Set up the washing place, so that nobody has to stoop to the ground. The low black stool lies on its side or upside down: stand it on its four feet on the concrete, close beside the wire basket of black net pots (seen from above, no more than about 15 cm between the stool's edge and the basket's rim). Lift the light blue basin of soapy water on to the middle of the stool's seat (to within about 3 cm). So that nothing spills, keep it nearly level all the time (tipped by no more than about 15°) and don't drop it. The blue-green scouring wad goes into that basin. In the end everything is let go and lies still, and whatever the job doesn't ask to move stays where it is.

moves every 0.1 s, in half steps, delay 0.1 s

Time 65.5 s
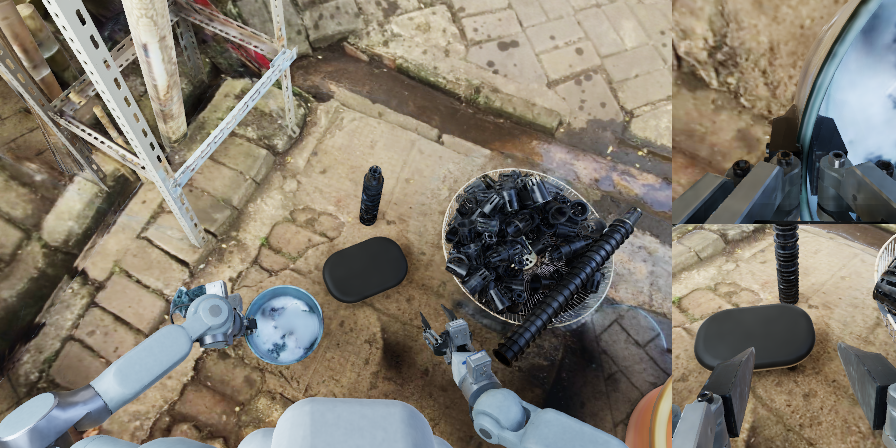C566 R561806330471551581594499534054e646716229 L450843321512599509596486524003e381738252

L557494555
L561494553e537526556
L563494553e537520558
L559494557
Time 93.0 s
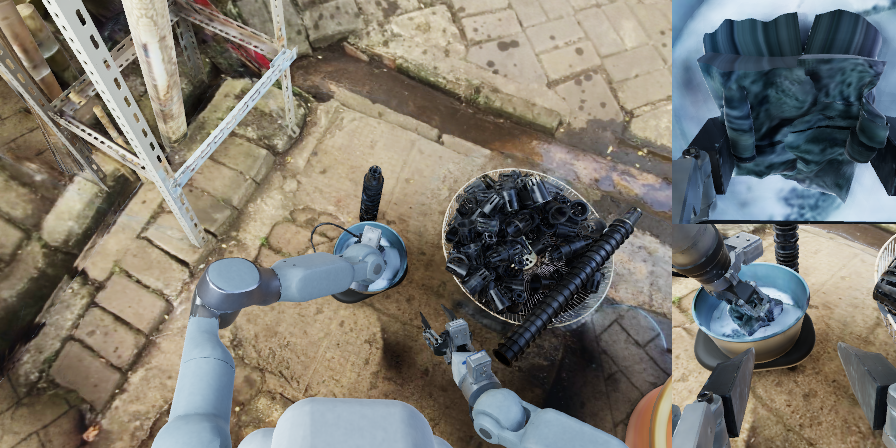C566 R561806330471551581594499534054e646716229 L526855376509593536596501473062e451735315

L498518496e497528486
L500518494
L498512494
L498508494
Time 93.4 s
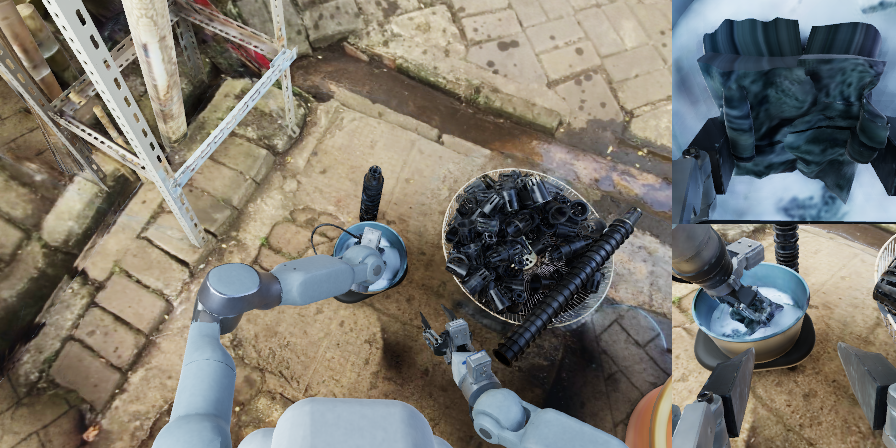C566 R561806330471551581594499534054e646716229 L527857376509593536596501473062e452738314

L498508492
L498508492
L498508492
L498508492
L498508492
L498508492
L498508492498500500530
L498508492498500500530
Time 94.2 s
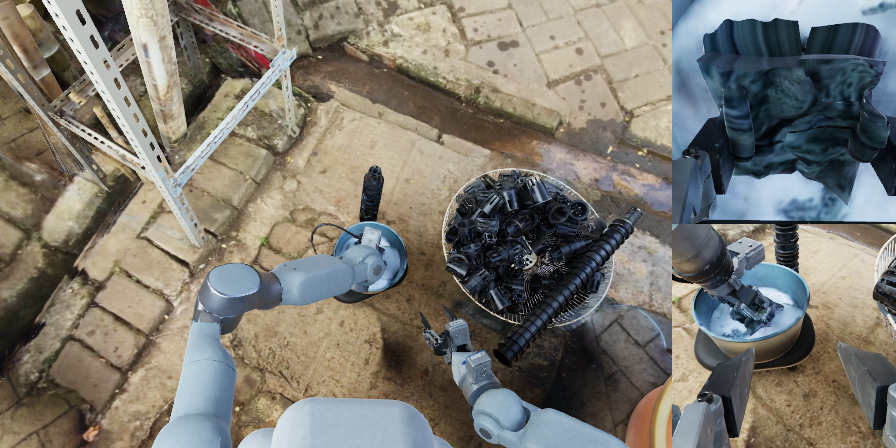C566 R561806330471551581594499534054e646716229 L527857376509593536596501473066e452738314

L496506492498500500522
L498504496498500500506
L498504496
L498504496
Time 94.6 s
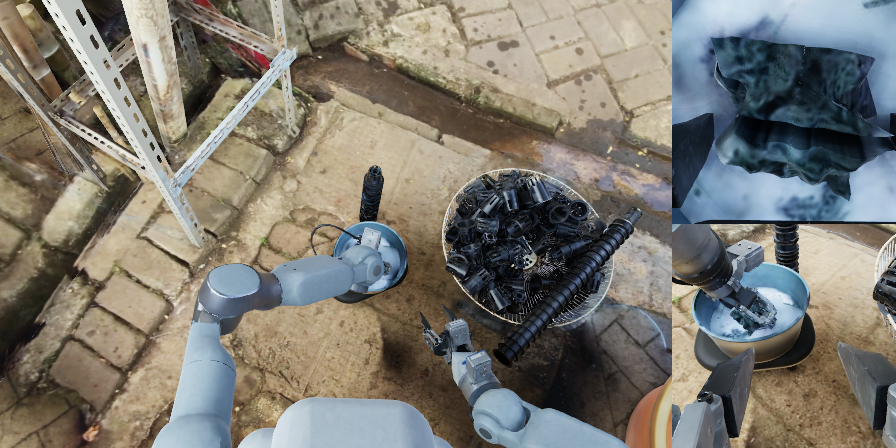C566 R561806330471551581594499534054e646716229 L526857376509593536596501473092e452738314

L500504494
L500504494
L500490494
L500478496
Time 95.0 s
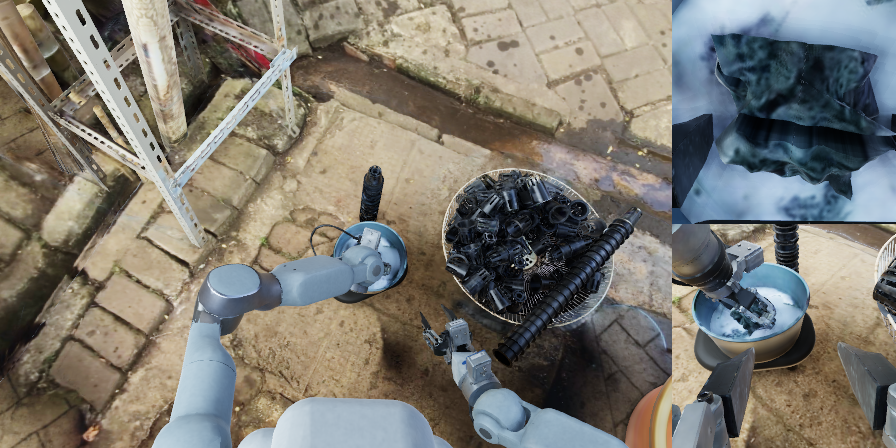C566 R561806330471551581594499534054e646716229 L526858375509593535596501473092e451738314

L500448498
L500424496
L502408492e452478504
L505402488e454482502
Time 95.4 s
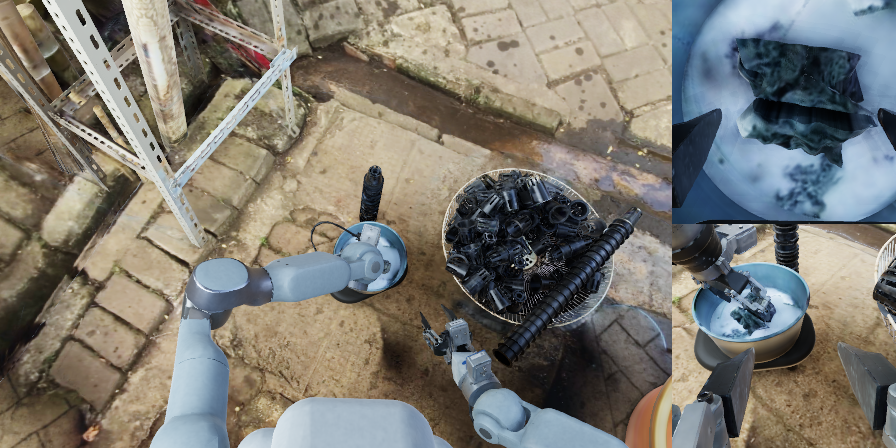C566 R561806330471551581594499534054e646716229 L525847374508593535596502473092e446734315

L505398482
L505394478
L501396476
L501398474
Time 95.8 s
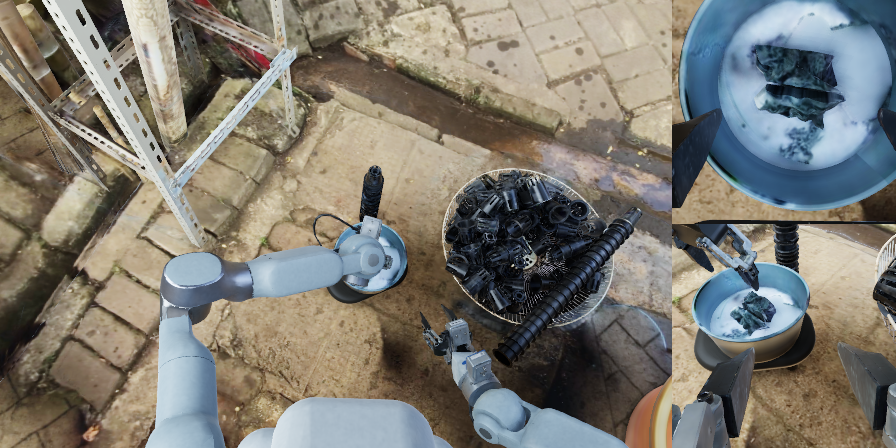C566 R561806330471551581594499534054e646716229 L524828370508593535596501474092e437728316

L503424482
L504448490e486488501
L500478494e494500498
L500492498
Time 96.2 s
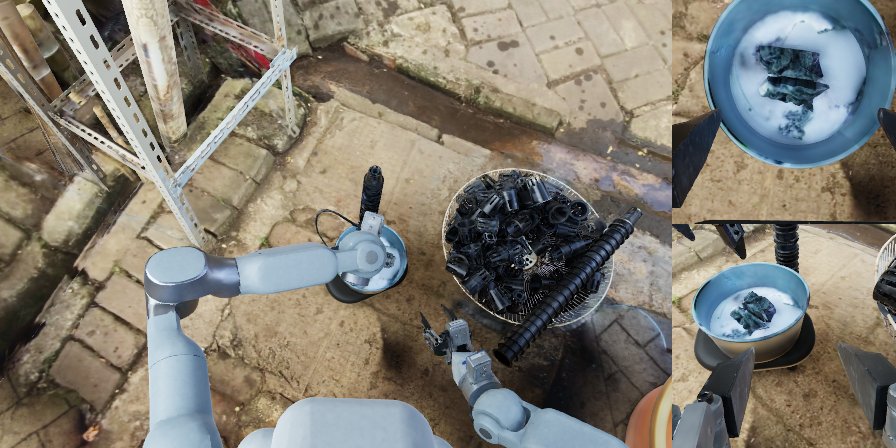C566 R561806330471551581594499534054e646716229 L524815367509593535596501473092e433723317

hold
hold
hold
hold
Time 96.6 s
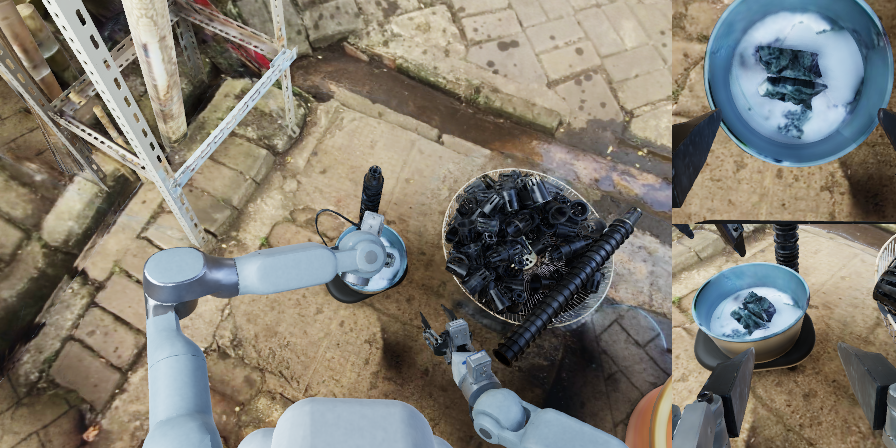C566 R561806330471551581594499534054e646716229 L524814367509593535596501473092e432723317

hold
hold
hold
hold
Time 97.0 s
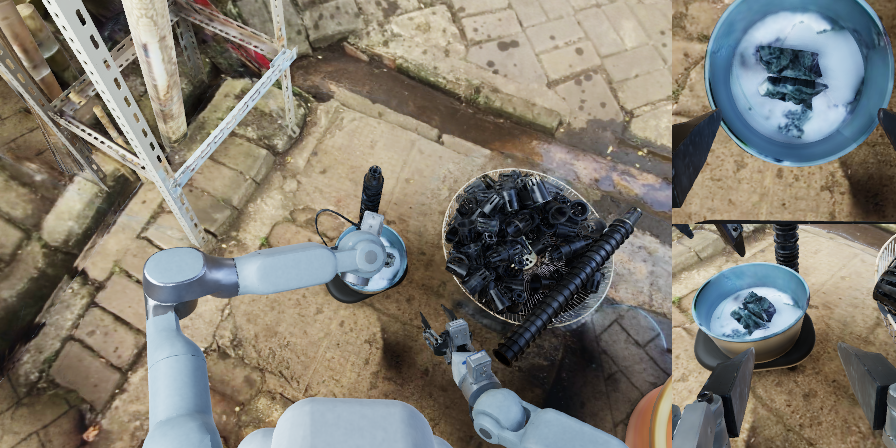C566 R561806330471551581594499534054e646716229 L524814367509593535596501473092e432723317

hold
hold
hold
hold
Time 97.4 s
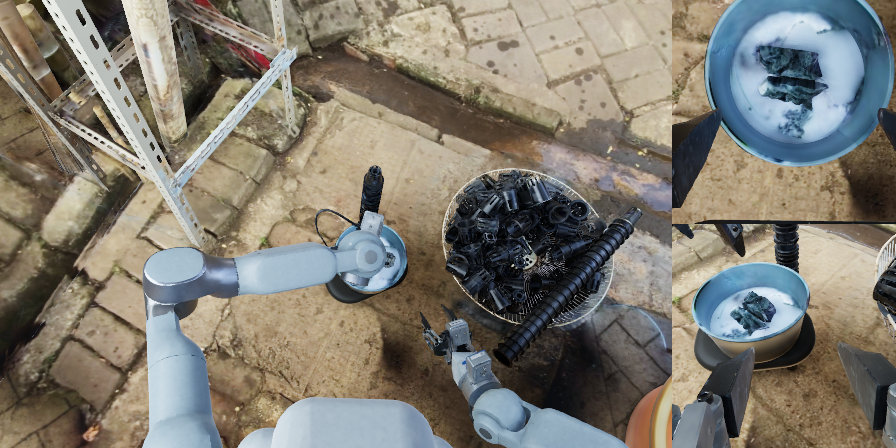C566 R561806330471551581594499534054e646716229 L524814367509593535596501473092e432723317

done
